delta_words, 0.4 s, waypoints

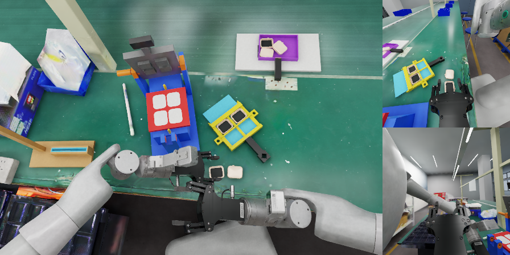R -84 566 53, -87 -49 3, 4 0 100, 56. L -28 801 177, 87 50 6, 7 0 -100, 55. Camera 857, -11 93 35, 99 12 0

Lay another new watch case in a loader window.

R right 0 tipaway 0 open 1 L left 4 down 13 near 1 tipaway 0 close 6
